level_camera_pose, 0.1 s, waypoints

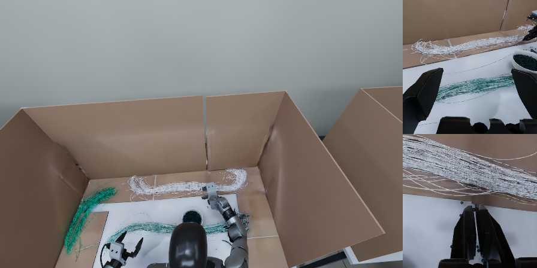R 35 1045 472, -11 78 61, 98 -1 19, 2. L -328 910 217, 31 26 91, 95 -4 -31, 82. Camera 1089, -2 73 68, 100 2 0
R509761368489578561598499519002 L418727304531526591595496469082

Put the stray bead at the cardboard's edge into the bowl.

R502752356479578559594499534000
